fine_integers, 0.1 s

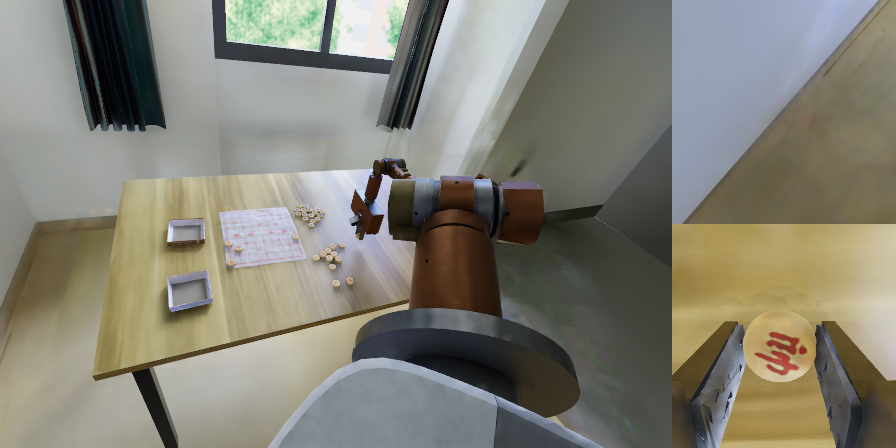R 373 -945 40, 0 0 -100, 74 -67 0, 23. L 611 471 -73, 65 2 -76, 2 -100 -1, 84. Base. Head -62 45. Camera 140 -46 778, 27 -74 -61, -87 -47 17
37325,-94480,4046,-28735,-12680,49,2269,61078,47132,-7274,-29374,-193,-10770,8400,0,0,0,-10761,7848

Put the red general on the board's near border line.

40388,-90039,4317,-28718,-12679,-22,1180,61074,47138,-7273,-29383,-209,-10769,8306,0,0,6,-10767,7853
